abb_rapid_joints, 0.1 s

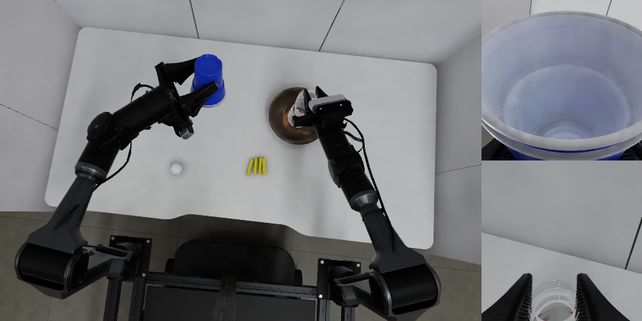R joints 14 96 -57 -6 -12 6, 464 -148 239, 87 32 -37, 33 -94 -4, 24. L joints -9 89 -66 61 -58 110, 400 93 433, 55 -81 23, 84 51 -21, 55. Camera 155 -1 1017, 16 2 -99, 11 -99 0
T_ROB_R: MoveAbsJ [14.0,95.6,-57.0,-5.5,-11.6,6.4], vmax, fine, tool0;
T_ROB_R: g_MoveTo 24.1;
T_ROB_L: MoveAbsJ [-8.5,89.1,-66.2,60.6,-57.5,110.3], vmax, fine, tool0;
T_ROB_L: g_MoveTo 55.4;

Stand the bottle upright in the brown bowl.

T_ROB_R: MoveAbsJ [14.0,96.9,-55.6,-4.2,-14.1,5.2], vmax, fine, tool0;
T_ROB_R: g_MoveTo 0.0;
T_ROB_L: g_MoveTo 53.9;
